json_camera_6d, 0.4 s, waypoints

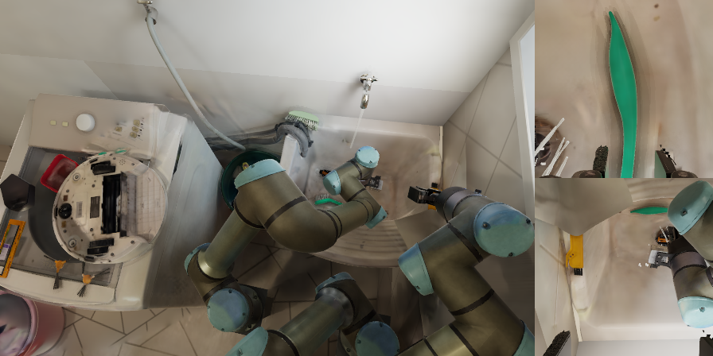R 410 37 778, 18 -14 97, -97 -16 16, 88. L 342 83 1309, 6 50 86, -32 83 -46, 35. Camera 1391, -10 -35 -93
{"right": {"position": [0.410, 0.037, 0.778], "rotation": [-0.132, 0.977, 0.169, -0.975, -0.159, 0.157], "gripper": 0.088}, "left": {"position": [0.342, 0.083, 1.309], "rotation": [0.947, 0.247, -0.206, -0.317, 0.830, -0.459], "gripper": 0.035}}

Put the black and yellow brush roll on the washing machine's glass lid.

{"right": {"position": [0.410, 0.037, 0.778], "rotation": [-0.132, 0.977, 0.169, -0.975, -0.159, 0.157], "gripper": 0.088}, "left": {"position": [0.322, -0.012, 1.389], "rotation": [0.905, 0.368, -0.213, -0.410, 0.887, -0.212], "gripper": 0.035}}
